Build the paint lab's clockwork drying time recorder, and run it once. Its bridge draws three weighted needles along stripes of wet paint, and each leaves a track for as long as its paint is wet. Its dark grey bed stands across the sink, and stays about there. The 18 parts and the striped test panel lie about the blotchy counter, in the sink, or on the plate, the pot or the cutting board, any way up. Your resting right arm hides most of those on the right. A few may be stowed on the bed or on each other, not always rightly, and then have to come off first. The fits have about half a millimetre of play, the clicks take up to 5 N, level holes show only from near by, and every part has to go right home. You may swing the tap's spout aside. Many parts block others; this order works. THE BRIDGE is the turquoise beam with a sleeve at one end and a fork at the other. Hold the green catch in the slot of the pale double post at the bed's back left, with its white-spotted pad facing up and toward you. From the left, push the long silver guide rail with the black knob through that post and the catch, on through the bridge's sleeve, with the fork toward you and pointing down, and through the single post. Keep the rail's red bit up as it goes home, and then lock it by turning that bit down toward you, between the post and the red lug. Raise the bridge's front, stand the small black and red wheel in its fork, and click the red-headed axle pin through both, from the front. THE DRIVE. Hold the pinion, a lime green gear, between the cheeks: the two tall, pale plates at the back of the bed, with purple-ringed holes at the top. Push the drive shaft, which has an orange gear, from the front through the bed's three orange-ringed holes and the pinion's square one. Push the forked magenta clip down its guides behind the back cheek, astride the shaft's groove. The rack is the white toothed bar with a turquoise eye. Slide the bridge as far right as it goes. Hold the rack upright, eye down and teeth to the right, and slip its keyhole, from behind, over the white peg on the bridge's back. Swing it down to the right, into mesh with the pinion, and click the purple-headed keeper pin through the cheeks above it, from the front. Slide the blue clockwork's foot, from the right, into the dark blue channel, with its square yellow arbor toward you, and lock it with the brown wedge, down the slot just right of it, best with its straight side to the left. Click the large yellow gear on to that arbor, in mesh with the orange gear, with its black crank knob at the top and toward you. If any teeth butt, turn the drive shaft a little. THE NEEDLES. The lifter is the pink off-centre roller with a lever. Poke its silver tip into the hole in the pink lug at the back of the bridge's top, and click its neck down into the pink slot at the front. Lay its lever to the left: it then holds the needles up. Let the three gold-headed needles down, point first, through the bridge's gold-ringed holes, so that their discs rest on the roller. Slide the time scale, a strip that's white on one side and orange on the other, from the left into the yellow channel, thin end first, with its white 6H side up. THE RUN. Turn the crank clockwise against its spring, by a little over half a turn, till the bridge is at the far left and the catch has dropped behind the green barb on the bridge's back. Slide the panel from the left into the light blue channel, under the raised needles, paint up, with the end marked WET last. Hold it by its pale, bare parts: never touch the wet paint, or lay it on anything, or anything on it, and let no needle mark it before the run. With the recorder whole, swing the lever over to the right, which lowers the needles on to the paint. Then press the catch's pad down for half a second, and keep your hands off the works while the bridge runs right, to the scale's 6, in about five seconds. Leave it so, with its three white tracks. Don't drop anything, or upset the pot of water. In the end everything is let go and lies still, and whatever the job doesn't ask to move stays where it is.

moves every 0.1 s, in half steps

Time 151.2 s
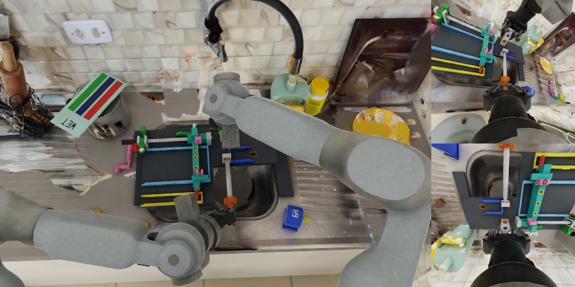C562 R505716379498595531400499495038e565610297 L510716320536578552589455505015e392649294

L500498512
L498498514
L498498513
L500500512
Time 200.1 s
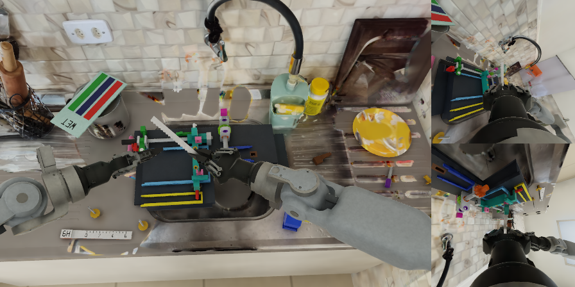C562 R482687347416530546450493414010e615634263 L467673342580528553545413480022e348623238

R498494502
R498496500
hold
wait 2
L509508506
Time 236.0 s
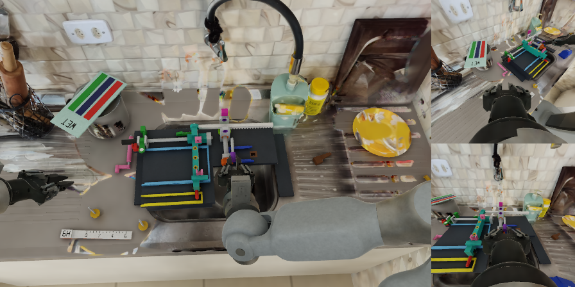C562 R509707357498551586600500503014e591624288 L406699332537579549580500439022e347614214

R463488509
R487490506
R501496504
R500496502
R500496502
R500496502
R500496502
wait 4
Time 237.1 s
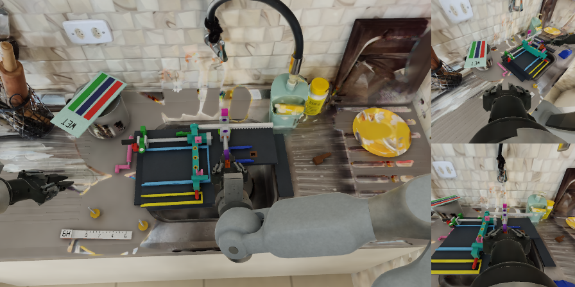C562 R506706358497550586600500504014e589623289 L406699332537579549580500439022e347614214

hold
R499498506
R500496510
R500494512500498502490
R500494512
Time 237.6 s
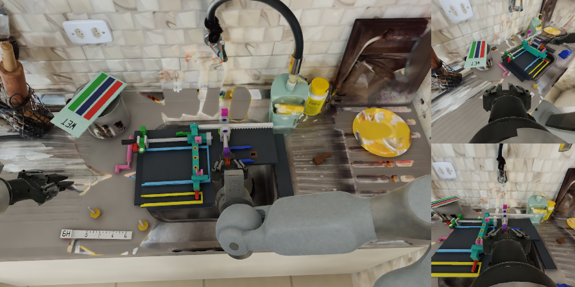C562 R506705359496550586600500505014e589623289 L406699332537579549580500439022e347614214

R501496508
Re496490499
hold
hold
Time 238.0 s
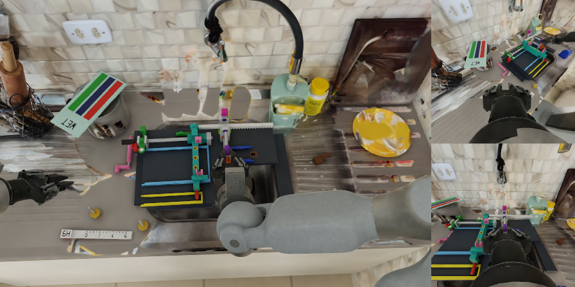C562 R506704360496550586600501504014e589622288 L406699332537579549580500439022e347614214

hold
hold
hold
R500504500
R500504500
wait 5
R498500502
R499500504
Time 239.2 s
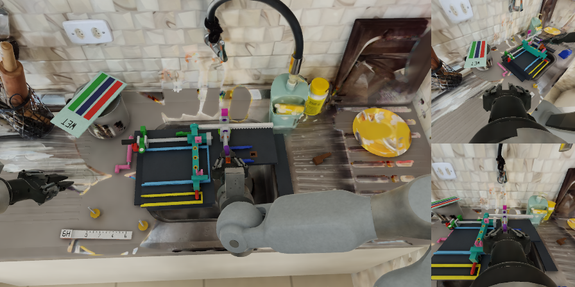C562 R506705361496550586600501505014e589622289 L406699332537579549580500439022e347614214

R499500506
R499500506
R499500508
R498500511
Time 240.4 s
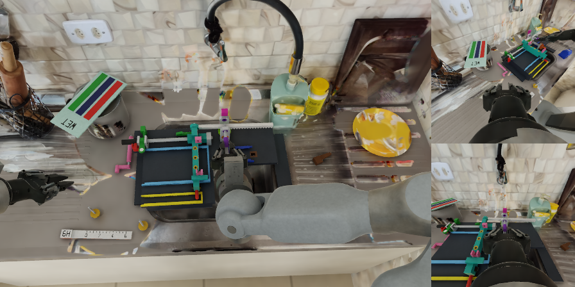C562 R505705367496550586600501505014e588622289 L406699332537579549580500439022e347614214

R498500511
R498500511
R498500513
R498500513
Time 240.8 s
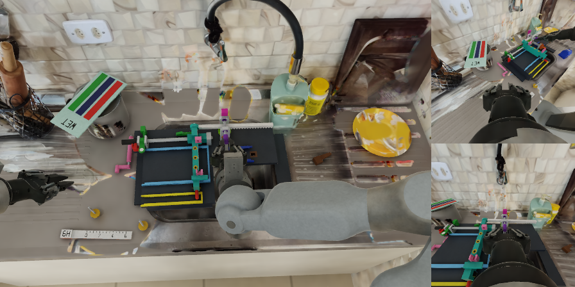C562 R505705370496550586600501505014e588622290 L406699332537579549580500439022e347614214

R498500513
R498500514
R498500511
R499500508
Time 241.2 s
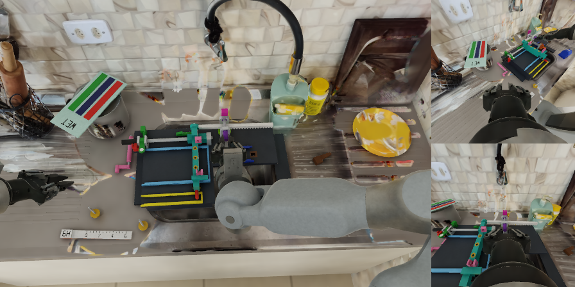C562 R505705372496550586600501505014e587623290 L406699332537579549580500439022e347614214

R499500508
R499500508
R499498508
R500500500
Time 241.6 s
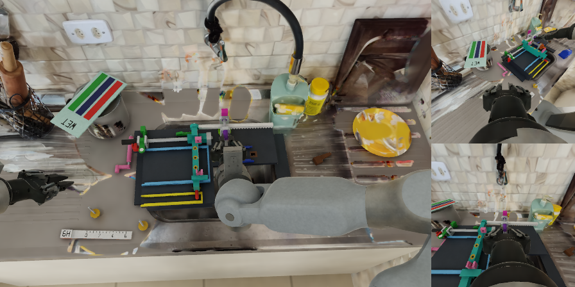C562 R505705373496550586600501505014e587623290 L406699332537579549580500439022e347614214

hold
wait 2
R500500500500500500518
R500500500500500500518
R500500500500500500515
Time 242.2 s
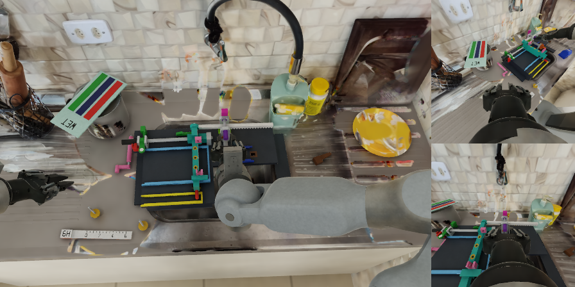C562 R505705373496550586600501505028e587623290 L406699332537579549580500439022e347614214

R500500500500500500505
hold
hold
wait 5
R500494490500500500539
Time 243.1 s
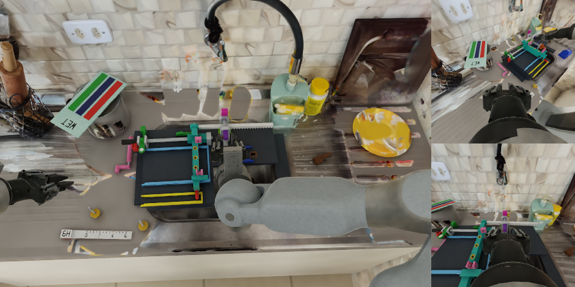C562 R505705373496550586600500505036e587622290 L406699332537579549580500439022e347614214

R501488482500500500539
R505476460500500500528
R510466443500500500509
R542486428498486486500
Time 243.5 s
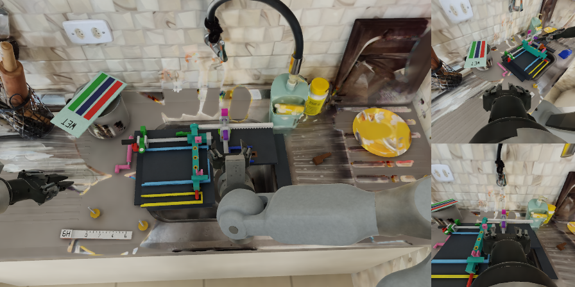C562 R507701364495551586600498507069e591620286 L406699332537579549580500439022e347614214

R576508422495474472500
R589524428493468459500
R572520437494460452500
R560514451494454452500
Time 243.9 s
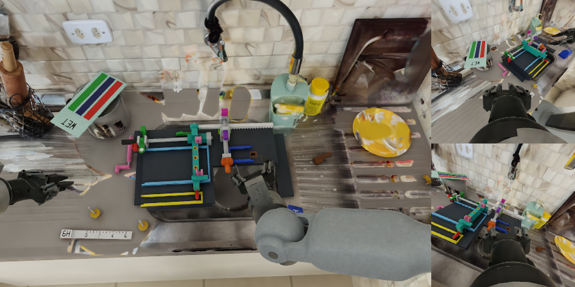C562 R521705350488557581589469535069e605614269 L406699332537579549580500439022e347614214

R556512458494454452500
R551506467498456452500
R545506468500454453500
R541508470500452455500
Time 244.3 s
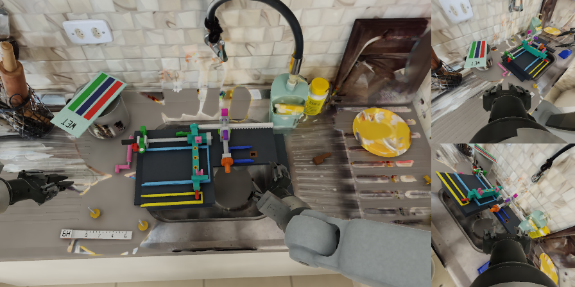C562 R529708343480564575554444562069e611607254 L406699332537579549580500439022e347614214

R542508472498452456500e483430448
R540506475501450457500e464414460
R541502481505448457500
R541506481503450459500
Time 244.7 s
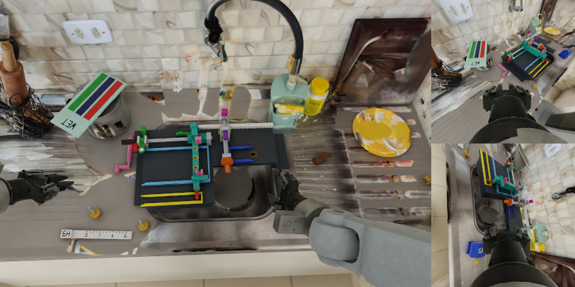C562 R535710337473570566507433574069e605593246 L406699332537579549580500439022e347614214

R537506481505448459500
R536504484507446460500
R533506482506444462500
R534504484508444464500
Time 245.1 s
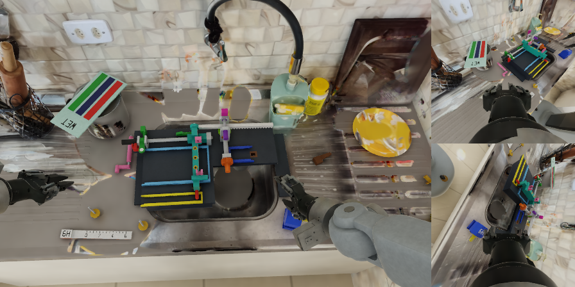C562 R540712332467576557457435563069e596582244 L406699332537579549580500439022e347614214

R534504486508444466500
R530504485509444468500e481482493
R530502489511444470500e487488494
R527502489514442473500
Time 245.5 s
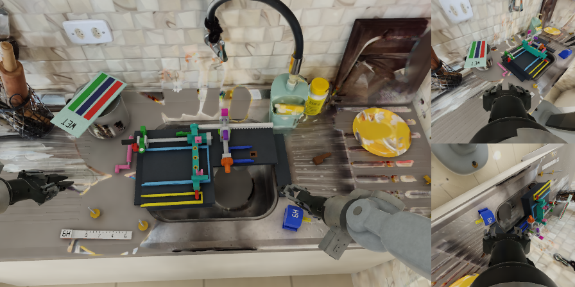C562 R545714327462580546422445530069e592578243 L406699332537579549580500439022e347614214

R527504489514442473500
R526504487514440475500
R524504488514440477500
R526504487515442479500
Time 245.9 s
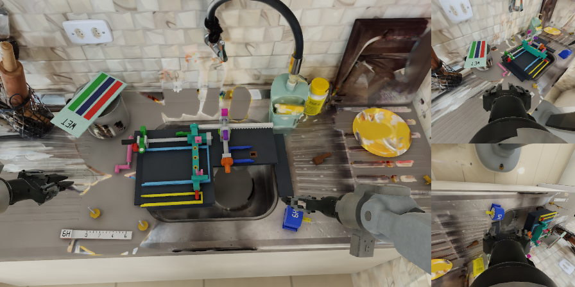C562 R550715324457583536410460485069e591578244 L406699332537579549580500439022e347614214

R522504488515440481500
R523504490517440483500
R523504490517438483500
R520504488518438487500
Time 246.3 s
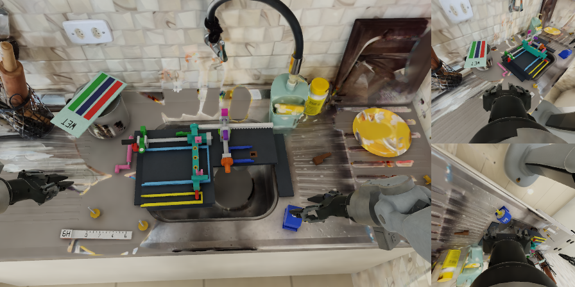C562 R554716320454585525424477440069e591578246 L406699332537579549580500439022e347614214

R521504490518438489500
R521506490519440491500
R519504491519440491500
R515504493515448493500
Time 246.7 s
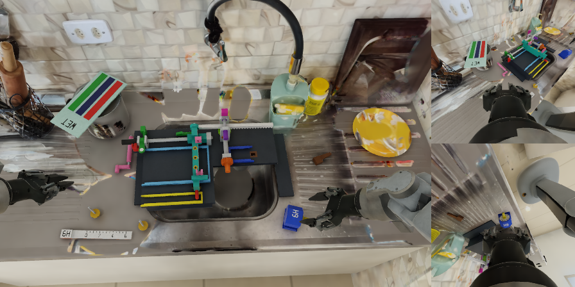C562 R558717318451586515458491410069e592580249 L406699332537579549580500439022e347614214

R511502496513458494500
R506500499510472496500
R502500498506482499500
R500500500504492499500
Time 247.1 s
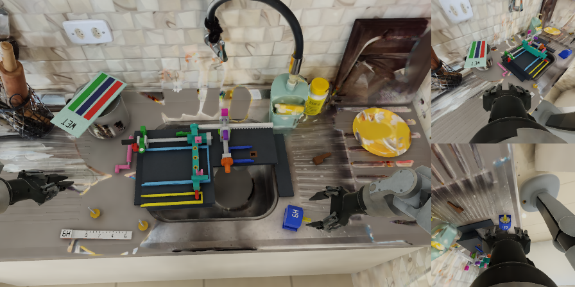C562 R560717317452587511475498403069e592581250 L406699332537579549580500439022e347614214

hold
hold
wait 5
R492512501
R486526502
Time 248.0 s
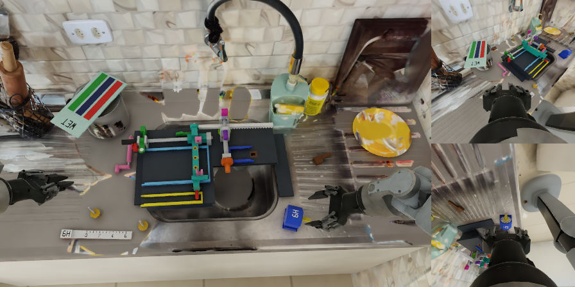C562 R559719318452587512475499403069e592582251 L406699332537579549580500439022e347614214

R479540498
R477544498498502498500
R479540498
R485526497
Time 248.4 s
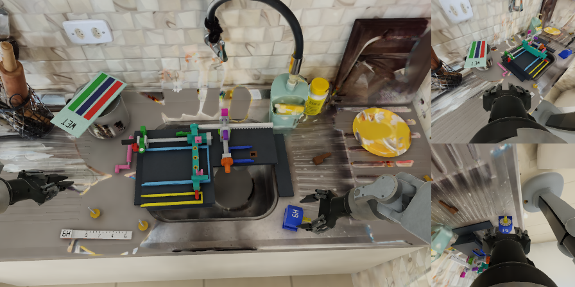C562 R555726318452587512474499403069e592585257 L406699332537579549580500439022e347614214

R489520498
R490520500
R492520499
R494518499
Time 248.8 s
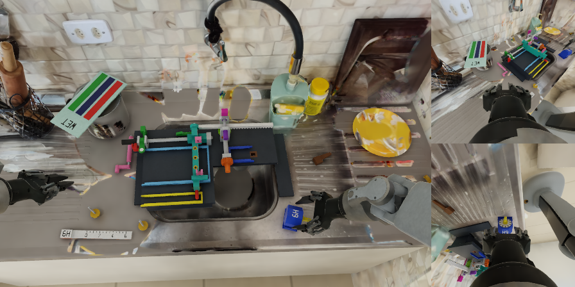C562 R553729318452587512474499403069e592587259 L406699332537579549580500439022e347614214

R494514499
R494514501
R494514501
R494514501
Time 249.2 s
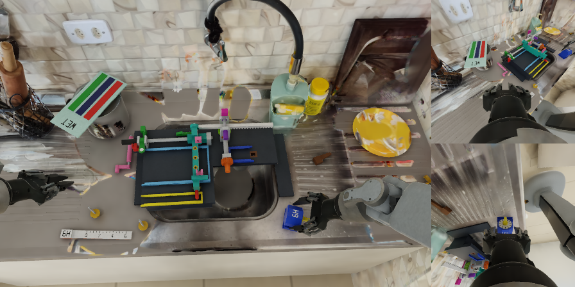C562 R552732318452587511474499403069e592588261 L406699332537579549580500439022e347614214

R498510500
R502504500
hold
hold
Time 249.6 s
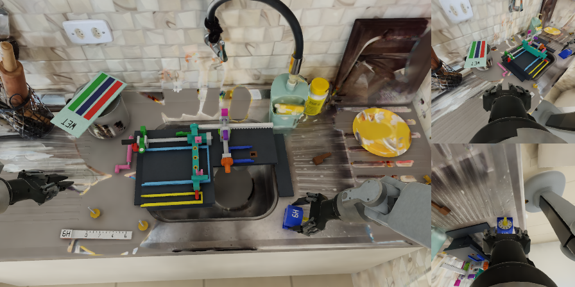C562 R551732318452587511475499403069e592589262 L406699332537579549580500439022e347614214

R502502502500500500460
R502502502500500500460
R502502500500500500460
R500502500500500500460
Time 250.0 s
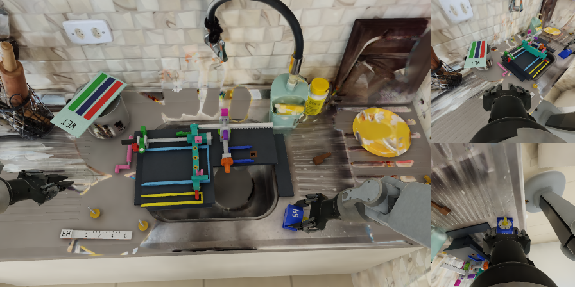C562 R552732319452587511475499403054e592589262 L406699332537579549580500439022e347614214

R500502500500500500460
R500502500500500500460
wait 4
R500486500
R500472500
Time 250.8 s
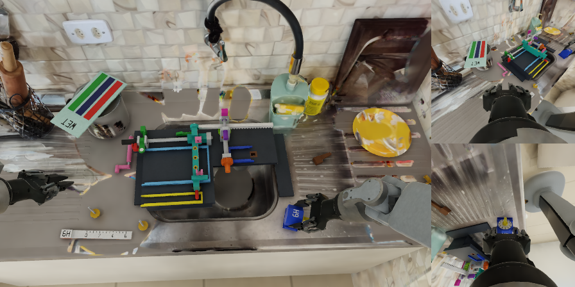C562 R552731318452587511475498403054e592588261 L406699332537579549580500439022e347614214

R497450509500508500490
R496438513500516500490
R487448533502536500490
R482464548500554498490
